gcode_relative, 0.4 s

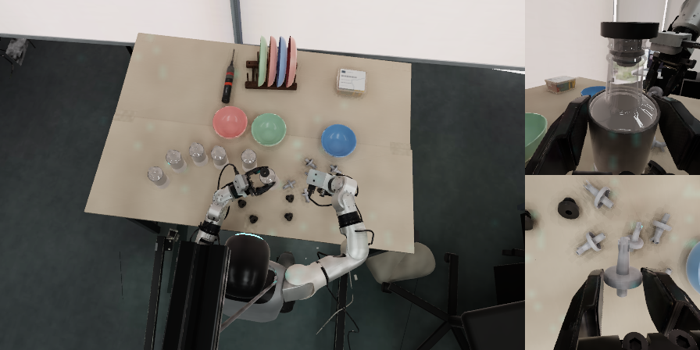R 341 -187 117, 22 34 -91, 96 -21 16, 32. L 334 -11 159, 51 -84 19, -86 -51 3, 53. Camera -32 -43 1367, 29 4 -96, 15 -99 0

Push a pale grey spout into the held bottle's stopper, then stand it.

T1 G91 G1 X-3.7 Y24.5 Z33.2 A9.9 B-4.2 C-1.7 S20.6
T2 G91 G1 X0.1 Y0.5 Z0.2 A0.0 B0.0 C0.0 S41.8
